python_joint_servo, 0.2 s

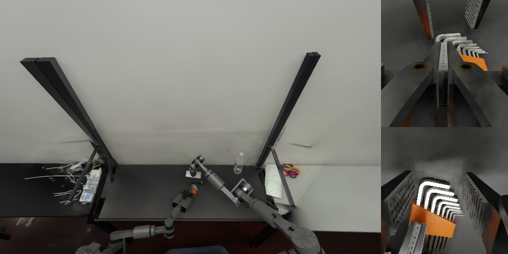R joints -32 107 77 -55 10 98 52, 521 -25 28, 15 -4 -99, -21 -98 0, 44. L joints 53 97 -24 -88 22 64 -71, 478 7 26, 76 -39 -52, -49 -87 -5, 0. Camera -48 1 1213, 70 -2 -72, -6 -100 -3
right.servo_j([-0.551, 1.876, 1.351, -0.955, 0.183, 1.702, 0.902])
right.gripper.move(0.044)
left.servo_j([0.924, 1.698, -0.410, -1.545, 0.387, 1.123, -1.237])
left.gripper.move(0.000)

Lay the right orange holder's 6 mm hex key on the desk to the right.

right.gripper.move(0.046)
left.servo_j([0.915, 1.703, -0.416, -1.546, 0.347, 1.143, -1.216])
